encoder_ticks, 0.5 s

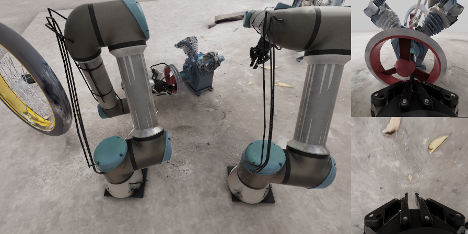R joints -96 -126 -70 -84 104 -128, 665 -392 134, -15 25 -96, -86 -51 0, 25. L joints -70 -120 -140 17 35 -122, 537 68 66, 53 -68 -51, -79 -61 0, 0. Camera -334 -3 754, 68 6 -73, 5 -100 -3
957,617,1251,1087,3227,594,25,1251,681,461,2246,2448,655,0

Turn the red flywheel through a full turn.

957,617,1251,1087,3227,594,25,1248,683,457,2250,2448,653,0
